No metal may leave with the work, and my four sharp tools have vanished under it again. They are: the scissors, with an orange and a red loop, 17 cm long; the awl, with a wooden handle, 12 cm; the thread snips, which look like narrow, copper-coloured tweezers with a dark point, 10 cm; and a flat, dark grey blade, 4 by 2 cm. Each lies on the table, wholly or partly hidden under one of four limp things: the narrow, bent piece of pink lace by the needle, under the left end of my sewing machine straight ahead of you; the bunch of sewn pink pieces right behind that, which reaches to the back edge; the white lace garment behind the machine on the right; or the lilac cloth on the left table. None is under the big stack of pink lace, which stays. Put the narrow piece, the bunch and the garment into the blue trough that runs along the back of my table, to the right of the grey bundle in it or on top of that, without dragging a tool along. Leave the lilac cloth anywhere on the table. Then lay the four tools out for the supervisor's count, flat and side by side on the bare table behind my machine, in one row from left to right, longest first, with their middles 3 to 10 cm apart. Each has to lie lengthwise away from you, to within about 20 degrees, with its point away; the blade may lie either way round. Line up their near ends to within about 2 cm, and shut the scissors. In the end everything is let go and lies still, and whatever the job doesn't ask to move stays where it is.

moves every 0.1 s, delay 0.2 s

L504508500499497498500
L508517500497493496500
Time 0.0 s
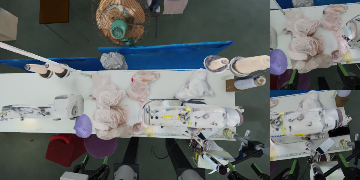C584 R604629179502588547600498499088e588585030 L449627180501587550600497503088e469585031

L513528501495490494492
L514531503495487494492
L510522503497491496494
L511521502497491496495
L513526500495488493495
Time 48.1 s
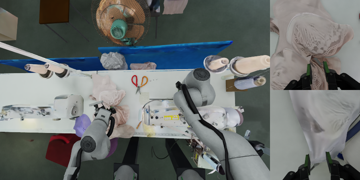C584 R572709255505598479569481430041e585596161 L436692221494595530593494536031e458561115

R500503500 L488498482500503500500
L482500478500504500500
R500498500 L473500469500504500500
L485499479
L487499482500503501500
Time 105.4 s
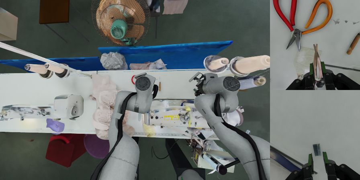C584 R603716260504600496567500574027e599592157 L510707255506599489594498534020e477593157

L520504511500506500490
L524502511500508499490
L534505512500509499490
L524505509500506500490
L521502509500506500490
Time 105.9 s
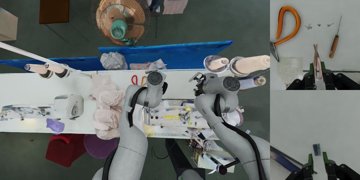C584 R603716260504600496567500574027e599592157 L526712261506599489598496520020e483603162

L525501511501508500490
L534504512501509500490
L525505508500507500490
L515504507500505499490
L512505507500505499490
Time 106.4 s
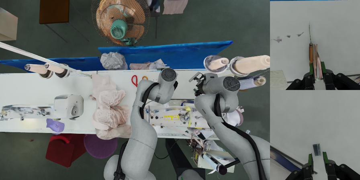C584 R603716260504600496567500574027e599592157 L540715266506599490600495507020e490619166

L516507505500505500490
L514507504500504501490
L510503504501503500490
L505500503
L502502501
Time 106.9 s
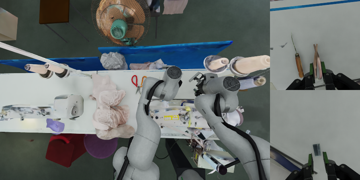C584 R603716260504600496567500574027e599592157 L546719269506599490600494501020e493631167

L501504500
L501505500
L501504500
L501503500
L501503500e503506499
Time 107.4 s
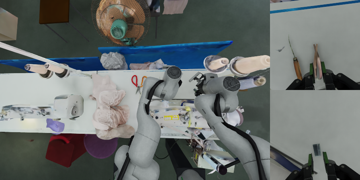C584 R603716260504600496567500574027e599592157 L546722269506599490600494501020e494634167

L501501500500501501514
L501500500500501501513
L501500499500501500513
L500500499500501500505
hold
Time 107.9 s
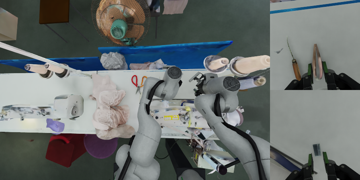C584 R603716260504600496567500574027e599592157 L546723269506599490600494500033e495636167

hold
hold
hold
hold
hold
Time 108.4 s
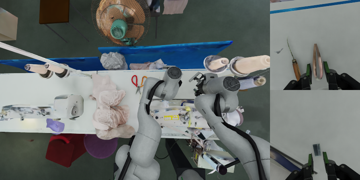C584 R603716260504600496567500574027e599593158 L546723269506599490600494500033e495635167

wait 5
R500503500
R500506500500499500500
R500507501
R500507501500498500500
R501506501
R501506501
R501507501
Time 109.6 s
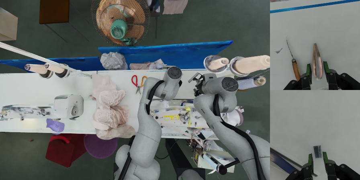C584 R603718260504600496565500576027e599593158 L546723269506599490600494500033e495635167

R500507502
R501506502
R501505502
R501504501
R500504501
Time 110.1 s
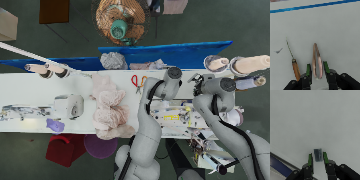C584 R603721260504600496565500576027e599595159 L546723269506599490600494500033e495635167

R500504501
R501504501
R500500500
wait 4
R500500500500500500473
R500500500500500500473
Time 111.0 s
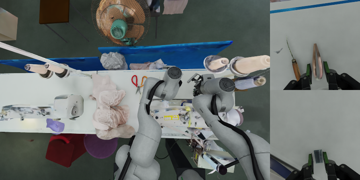C584 R603722260504600496565500576027e599595159 L546723269506599490600494500033e495635167

R500500500500500500477
R500501500500500500483
R500501500500500500483
R500501500500500500483
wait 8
R500492500 L500491500
R500483500 L500482500
R499478491498505501490 L486479504503500500511
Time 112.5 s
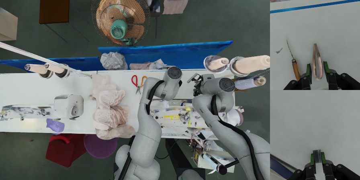C584 R603722260504600497565500576017e599594159 L546722269506599490600494499033e494632167

R497479482497510502490 L473484507506501501511
R497487483498509502490 L472492506506501501508
R495493487498509501490 L474497504506502501517
R493495488497511501490 L473501508508502501517
R492495486497511501490 L465502509509502500517
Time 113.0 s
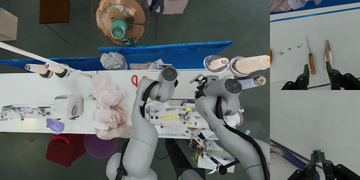C584 R602715254502600493575504566017e598589155 L536714272504600499600496497044e489616165

R495494492499506501490 L477500505505501500511
R490496496499506500490 L480501504505501501514
R483497500499510500490 L477503507507502501512
R478497500498511499490 L464503509508502501509
R487496501499507500490 L476501505504501500500
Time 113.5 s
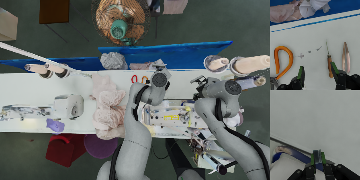C584 R597714250499599489586506551017e597587154 L522714276503599512600498494072e484607164

R485496505499507499490 L481502505503501501500
R477497508500510499490 L478504507504501501500
R467497510499511498490 L464505510505501500500
R480497506499507499490 L476503506
R484496508499507499490 L481502505502501500500
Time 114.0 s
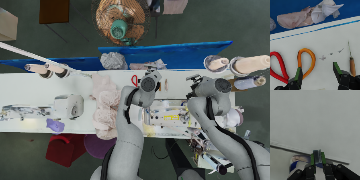C584 R584714252499599488593505535017e592589155 L505716280502598520600499492073e478603163

R478497512500510498490 L479503507503501501500
R464497514500511498490 L465505510504501501500
R477498509500506498490 L476504506
R484497509499507499490 L496501502
R479498512499511499490 L507499500
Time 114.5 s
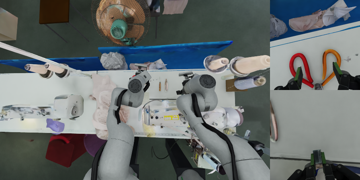C584 R572714256501599488598502522017e585593158 L491718283502597524600500490073e473602164

R468499515499510499490 L502500501
R479499509499506499490 L497500501
R491502507499505500490
R493504507499505500490
R487508507498505500490
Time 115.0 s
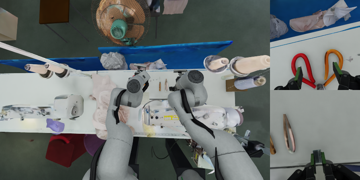C584 R563715261500599486600500506017e580599162 L493718283502597524599500490073e472602164

R488506506498504500490
R493501506499503500490
R497501503
R497503500
R499504500
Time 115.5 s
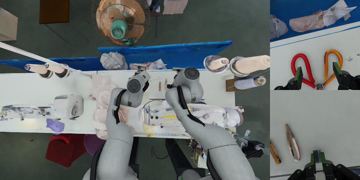C584 R559719263500599484600500500017e579605165 L493718283502597524599500490073e472602164

R499503501
R499501501
R498501501
R498499501500500500514
R498499501500500500511
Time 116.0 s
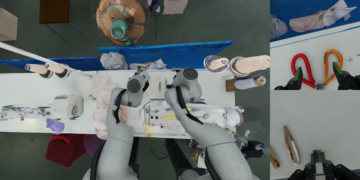C584 R559722263500599484600500499017e579606165 L493718283502597524599500490073e472602164

R498499501500500500511
R499498502
R499497501
R499498500
hold
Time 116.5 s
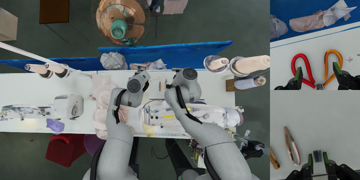C584 R559722263500599485600500499028e578607165 L493718283502597524599500490073e472602164

hold
hold
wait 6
L500503500
L500506501500499500500
L500506501
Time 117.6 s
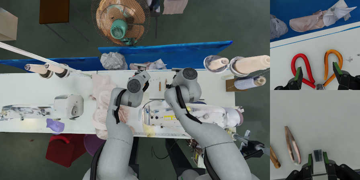C584 R559721263500599484600500499028e578606165 L493718283502597524599500490073e473603164

L500506502
L500506501501499500500
L500500500500500500500
L500500500
hold
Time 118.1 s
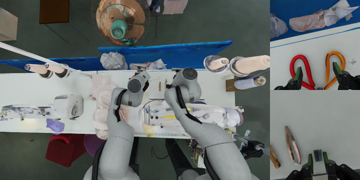C584 R559721263500599484600500499028e578606165 L493721283502597524600501491073e473604165

hold
hold
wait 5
L500503500501499499500
L501505500
L500507499
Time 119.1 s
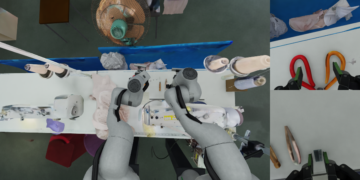C584 R559721263500599484600500499028e578606165 L493721283502597524600500491073e473605165

L501506500
L500505501
L500505501
L500504501
L500503501
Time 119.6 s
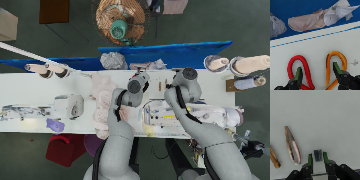C584 R559721263500599484600500499028e578606165 L493724283503597524600500491073e473605165

L500500500
hold
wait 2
L500497500500500500488
L500494500500500500488
L500495500500500500460
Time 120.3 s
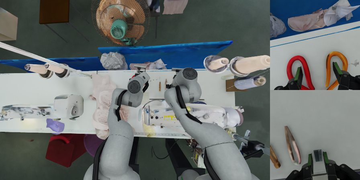C584 R559721263500599484600500499028e578606165 L493724283503597525600499491065e473606165

L500499499499500500460
L500501499500500500460
L500501499500500500460
L500501500500500500460
L500501499499500500468
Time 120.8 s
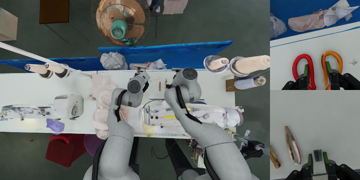C584 R559721263500599484600500499028e578606165 L493723283503597525600500491033e473605165

L500501499499500500472
L500501500500500500472
L500501500500500500472
hold
hold
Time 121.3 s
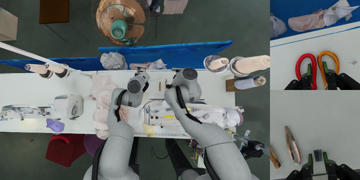C584 R559721263500599484600500499028e578604164 L493723283502597524600500491029e473604165

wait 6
R500491500 L500493500499502501490
R500483500 L501485500499503501490
R503471497501500500500 L505479497495507502490
R505467495502500500500 L507478494491510503490
R505473495 L507485495491507502490
R507476493503499500500 L509491496493507501490
R511476490504499500500 L511496493492509501490
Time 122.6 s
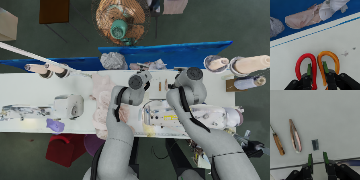C584 R560707262500599487600500500028e580595159 L496715280502599513598501478029e473604165

R514470487505500500500 L514493492491509502490
R509480491 L508492498495505502490
R507484493503500500500 L508496497496505501490
R509481493504500500500 L509499494494508501490
R514467488506500500500 L512497492492510501490
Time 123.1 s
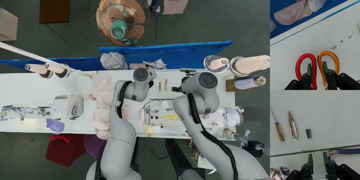C584 R565695258500600494600500500028e582583150 L502715276501600500594499465029e475609166

R510477491503499499500 L508495498496506501490
R508484493503499499500 L502496501499514500490
R509482495503500499500 L498497501500525499490
R514467490505500500500 L499497501500528498490
R509477491 L499497501500516499490
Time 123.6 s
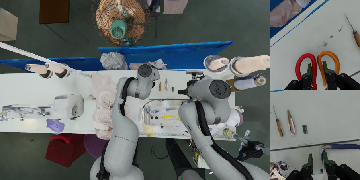C584 R570684255500600501600500500028e584576142 L504715275500600495582497442029e475612167

R508484494502500500500 L500497501500519499490
R510482498502500500500 L501497501500531499490
R515467495504500499500 L501496501500535498490
R509477493 L498497501500520499490
R507483497 L499497500500520499490
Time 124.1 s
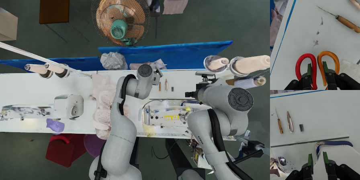C584 R577669252500600507600500500028e586570133 L504715275500600495543495410029e473613168

R512480502 L500497500500531499490
R518466502 L501497500500535498490
R510477499 L498497501500520498490
R507483500 L499497501500519499490
R511480503501499500500 L500497500500531499490
